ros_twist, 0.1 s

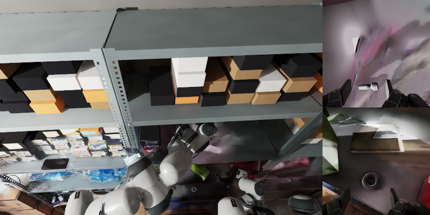R 447 -490 70, 53 31 -79, 51 -86 0, 72. L 587 -268 392, 45 -7 -89, -16 -99 -1, 63. Camera -104 -34 1430, 69 4 -72, 5 -100 -1

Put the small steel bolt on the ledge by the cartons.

right_twist: {linear: {x: 0.003, y: 0.006, z: -0.002}, angular: {x: 0.00, y: 0.00, z: 0.00}}
right_gripper: {position: 0.072}
left_twist: {linear: {x: -0.002, y: -0.006, z: 0.001}, angular: {x: -0.01, y: -0.02, z: -0.03}}
left_gripper: {position: 0.023}
